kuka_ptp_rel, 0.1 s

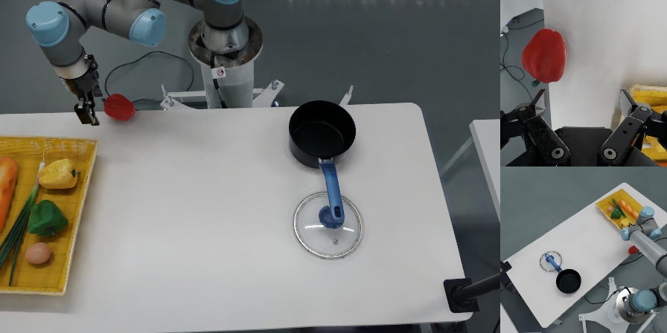R joints 93 -94 -119 -56 90 -119, 463 -106 107, 0 0 -100, 85 53 0, 85. Camera 821 528 1009, -40 -21 -89, -47 88 0

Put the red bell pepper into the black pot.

PTP_REL {A1 0.04, A2 0.87, A3 -1.34, A4 0.47, A5 0.00, A6 0.04}
GRIP(84.4)
